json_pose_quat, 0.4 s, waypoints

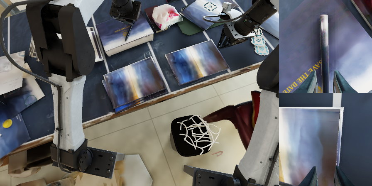R 486 -201 50, -3 31 -95, 48 -83 -28, 22. L 536 168 88, 30 -1 -95, -13 -99 -3, 21. Camera 58 1 562, 34 15 -93, 17 -98 -9
{"right": {"position": [0.486, -0.201, 0.050], "rotation": [0.155, -0.956, -0.250, -0.023], "gripper": 0.022}, "left": {"position": [0.536, 0.168, 0.088], "rotation": [0.004, -0.986, 0.066, -0.152], "gripper": 0.021}}

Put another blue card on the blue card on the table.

{"right": {"gripper": 0.021}, "left": {"position": [0.539, 0.165, 0.074], "rotation": [-0.008, -0.986, 0.074, -0.151], "gripper": 0.022}}
